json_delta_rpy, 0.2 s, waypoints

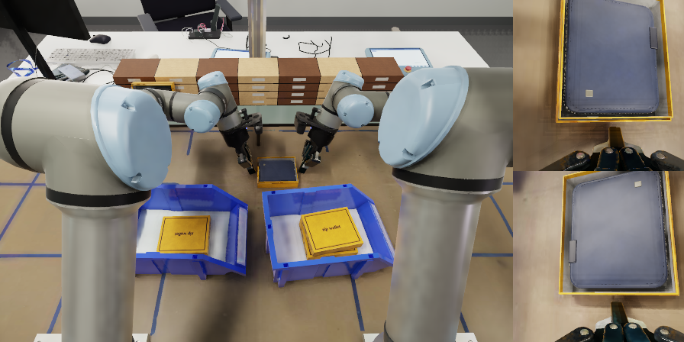R 592 -150 21, -30 34 -89, 95 2 -31, 0. L 589 15 21, -29 -34 -89, -95 -1 31, 0. Camera 0 0 759, 62 0 -78, 0 -100 0

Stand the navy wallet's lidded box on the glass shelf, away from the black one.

{"right": {"position": {"x": -2.0, "y": 5.6, "z": -0.1}, "rotation": {"roll": 0.0, "pitch": 0.1, "yaw": -0.1}}, "left": {"position": {"x": -2.2, "y": -4.8, "z": 0.7}}}
